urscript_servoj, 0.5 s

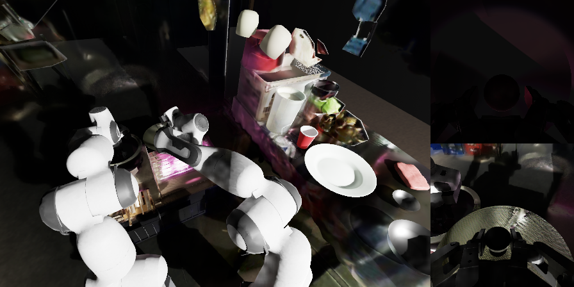R joints 39 12 3 -101 39 163 -91, 588 266 464, 47 67 -57, 82 -57 0, 32. L joints 10 7 16 -111 -2 118 12, 528 504 285, 0 0 -100, -50 -87 0, 64. Camera -129 -28 1114, 71 3 -71, 6 -100 3
servoj([0.6754, 0.2064, 0.0578, -1.7625, 0.6864, 2.8478, -1.5923]) # right
rq_move(158) # right
servoj([0.1708, 0.1223, 0.2865, -1.9368, -0.0399, 2.0532, 0.2128]) # left
rq_move(63) # left

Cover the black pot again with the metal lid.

rq_move(255) # right
servoj([0.1697, 0.0890, 0.2874, -1.8444, -0.0280, 1.9295, 0.2056]) # left
